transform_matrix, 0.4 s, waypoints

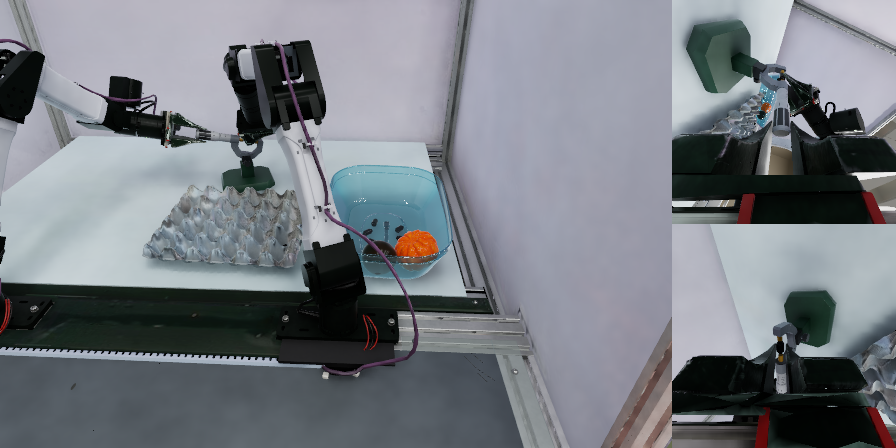R 500 -67 122, 54 -4 -84, -84 -10 -54, 12. L 465 44 145, 26 -93 -24, 33 -15 93, 24. Camera -552 -333 565, 84 5 -55, 5 -100 0
right matrix: 0.061 -0.839 0.541 0.500 -0.994 -0.100 -0.043 -0.067 0.090 -0.535 -0.840 0.122; gripper: 0.012
left matrix: 0.905 0.332 0.264 0.465 0.327 -0.150 -0.933 0.044 -0.270 0.931 -0.244 0.145; gripper: 0.024

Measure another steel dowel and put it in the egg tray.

right matrix: 0.044 -0.836 0.547 0.501 -0.993 -0.094 -0.064 -0.070 0.105 -0.541 -0.834 0.123; gripper: 0.000
left matrix: 0.908 -0.314 0.279 0.466 0.170 -0.334 -0.927 0.045 0.384 0.889 -0.250 0.145; gripper: 0.000
